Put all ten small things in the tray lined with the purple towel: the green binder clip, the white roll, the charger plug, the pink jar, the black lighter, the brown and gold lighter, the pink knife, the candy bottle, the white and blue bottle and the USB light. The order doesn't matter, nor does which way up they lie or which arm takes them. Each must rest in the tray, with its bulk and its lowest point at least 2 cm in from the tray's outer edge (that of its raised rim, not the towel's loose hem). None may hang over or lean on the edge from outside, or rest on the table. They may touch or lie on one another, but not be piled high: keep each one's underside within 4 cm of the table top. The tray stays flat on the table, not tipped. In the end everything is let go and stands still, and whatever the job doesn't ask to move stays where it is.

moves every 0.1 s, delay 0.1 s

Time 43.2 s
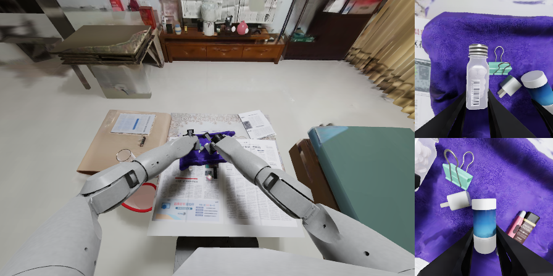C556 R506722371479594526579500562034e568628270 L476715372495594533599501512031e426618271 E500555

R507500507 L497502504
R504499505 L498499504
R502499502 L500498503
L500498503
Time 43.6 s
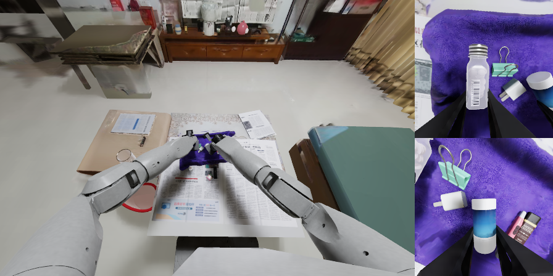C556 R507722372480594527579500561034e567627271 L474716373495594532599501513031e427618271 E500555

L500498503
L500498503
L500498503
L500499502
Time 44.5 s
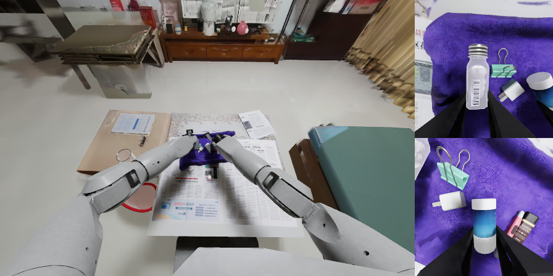C556 R508721373480594527579500561035e568627271 L475716373495594533599501513034e426618271 E500555

R505494502500500500518 L496495500500500500530
R507488502 L495490499500500500510
R518480498500496500500 L501488488500501500500
R528475492500492500500 L508488477499503500500
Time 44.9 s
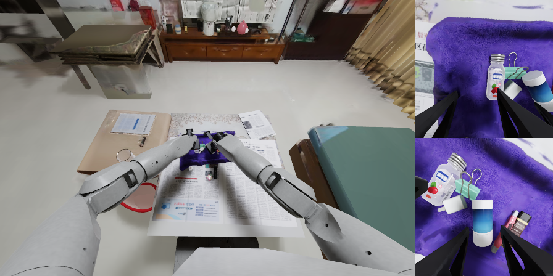C556 R509715373477594526578501563052e575627271 L475711373495594534599501512064e423617270 E500555

R540482486501479499500 L518493468499510500500
R547494481501467497500 L522500463499515500500
R550498480501459497500e571464521 L523504461499518501500
R553494483502456498500e563460523 L522503463499518500500
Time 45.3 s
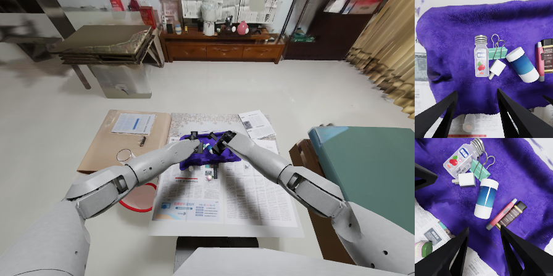C556 R519713363469594515551503586052e595622273 L484708361502594535600501494064e417616267 E500555

R557489490503454499500e554459521 L519502466499519500500
R560490494503456498500e542465516 L517502467499519501500
R556494493503460498500 L514503468499518501500
R548497490502462499500 L516500471500518500500
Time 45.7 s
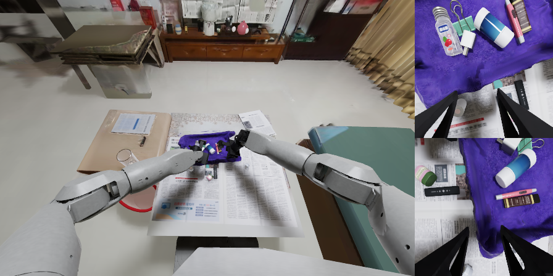C556 R540710358465594497490500600052e611610279 L493710346511594532594500467064e412615265 E500555

R542500484501461499500 L516499472500518501500
R541500484501461499500 L516500470500518501500
R542499486501463499500 L517500470500518500500
R544499488501464499500e511496497 L517501470500517501500
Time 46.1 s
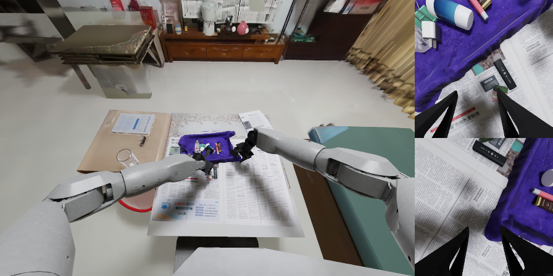C556 R554711348473594478437500578052e618604280 L501709334520594528582500443064e409613264 E500555

R537503492501476499500e510503492 L514505475500511501500
R527509491500488500500 L514507479500506500500
R516516486498495500500 L509510486
R510516491 L506511491
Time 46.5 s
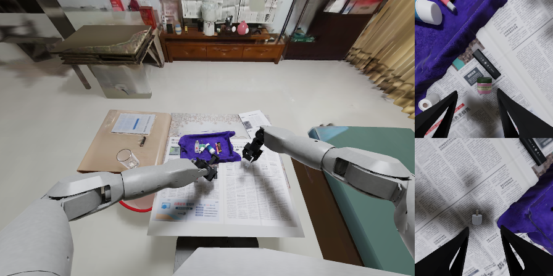C556 R566711345479594472420500560052e621603279 L506711327522594526576501435064e408612265 E500555

R503510498 L502510494
R500507500e497508496 L498508498
R499504501e498507496 L497506499
R499503499 L497505499
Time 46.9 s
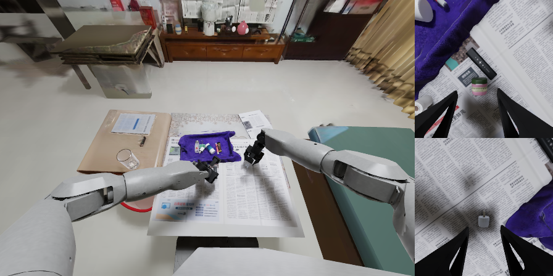C556 R567713346478594473421499561052e621605278 L506713326522594526576501434064e409613264 E500555

R501505496 L498504497
R501505497 L498504498
R501503498 L499503498
R500503498 L499503498
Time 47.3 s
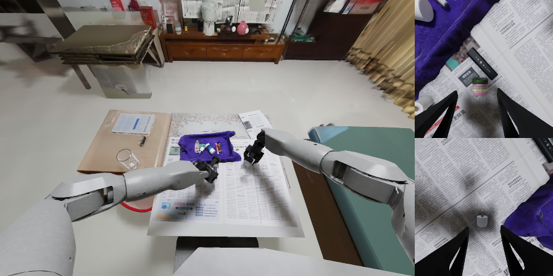C556 R567713346479594473421499561052e620605277 L506713326522594526575501434064e409613264 E500555

R500503499 L499503498
R500502499 L499503498
L499502499
hold
hold
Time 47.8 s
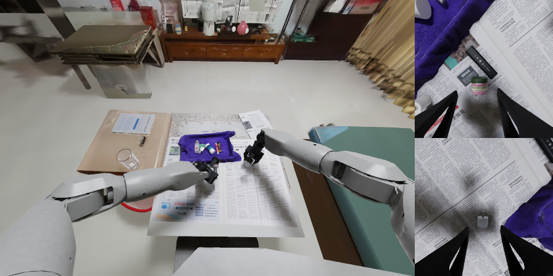C556 R567714345479594473420500561052e620606277 L506713325522594526575500434064e410614264 E500555

hold
R499510498 L501509498
R497518497 L502517496
R496523496 L502522495
R495523497 L504522495
R497518500 L502517500e508512493
